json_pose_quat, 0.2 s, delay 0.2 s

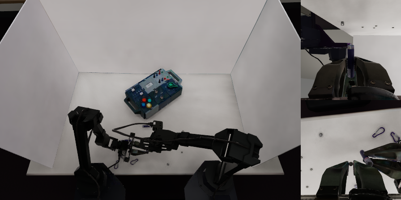R 137 -2 138, 0 11 -99, 13 99 11, 7. L 142 43 107, -18 -95 -26, 98 -18 -2, 12. Camera -127 5 1078, 51 0 -86, -3 -100 -2
{"right": {"position": [0.137, -0.002, 0.138], "rotation": [0.002, -0.066, -0.996, -0.054], "gripper": 0.007}, "left": {"position": [0.142, 0.043, 0.107], "rotation": [0.385, 0.605, 0.513, -0.472], "gripper": 0.012}}

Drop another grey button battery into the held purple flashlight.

{"right": {"position": [0.140, 0.033, 0.158], "rotation": [0.002, -0.007, -0.998, -0.062], "gripper": 0.004}, "left": {"position": [0.142, 0.042, 0.107], "gripper": 0.000}}
